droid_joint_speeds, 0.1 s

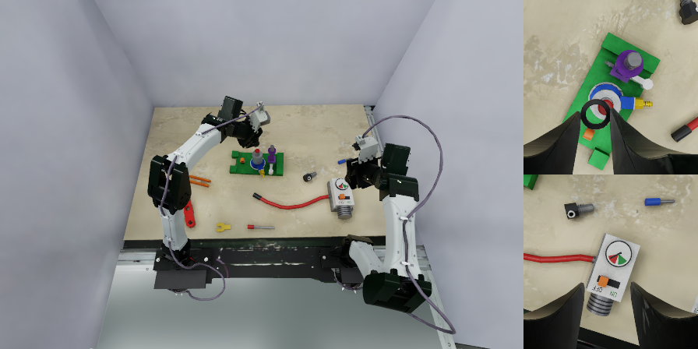R joints -12 52 57 -52 -22 -25, 239 -307 215, 68 24 -70, 34 -94 1, 45. L joints -25 112 97 -34 29 33, 426 31 168, 30 -68 -67, -93 -37 -4, 30. Camera -163 8 966, 48 0 -88, -1 -100 -1

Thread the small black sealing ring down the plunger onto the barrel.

[0.00, 0.00, 0.00, 0.00, 0.00, 0.00, 0.49, 0.00, 0.03, -0.03, 0.04, 0.00, 0.00, 0.74]
